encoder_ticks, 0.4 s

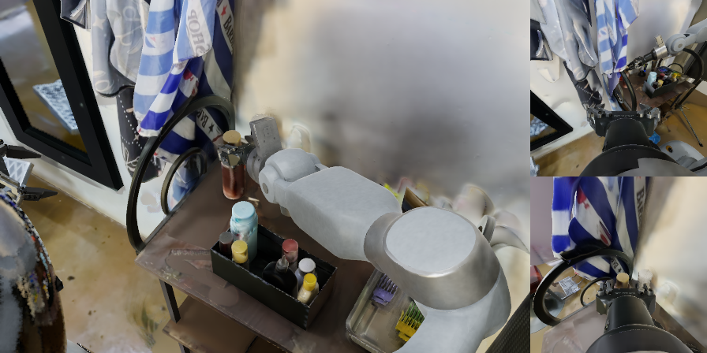R joints -149 -89 88 73 110 -4 3, 610 274 169, 43 75 -50, 87 -50 -1, 56. L joints 143 -53 -114 -122 -52 34 52, 300 458 233, 75 -31 -59, -39 -92 -3, 102. Camera 17 -229 947, 54 38 -75, 58 -82 0
356,1033,3052,2877,3298,2006,2083,56,3674,1450,754,656,1461,2432,2640,102

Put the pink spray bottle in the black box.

315,1033,3097,2852,3250,1974,2091,23,3674,1450,754,656,1461,2432,2640,102
